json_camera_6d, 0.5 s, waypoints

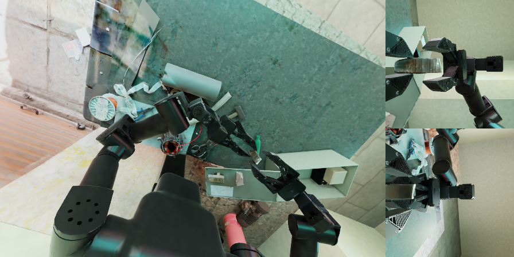R 224 106 489, -74 -67 1, 64 -72 -28, 52. L 209 79 525, 78 59 23, -63 71 31, 26. Camera 750, 0 37 -93
{"right": {"position": [0.224, 0.106, 0.489], "rotation": [-0.198, 0.201, -0.959, 0.638, -0.717, -0.282], "gripper": 0.052}, "left": {"position": [0.209, 0.079, 0.525], "rotation": [-0.023, 0.387, -0.922, -0.632, 0.709, 0.313], "gripper": 0.026}}

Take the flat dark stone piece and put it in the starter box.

{"right": {"position": [0.220, 0.104, 0.489], "rotation": [-0.196, 0.196, -0.961, 0.636, -0.720, -0.277], "gripper": 0.000}, "left": {"position": [0.209, 0.079, 0.524], "rotation": [-0.023, 0.387, -0.922, -0.631, 0.709, 0.314], "gripper": 0.007}}
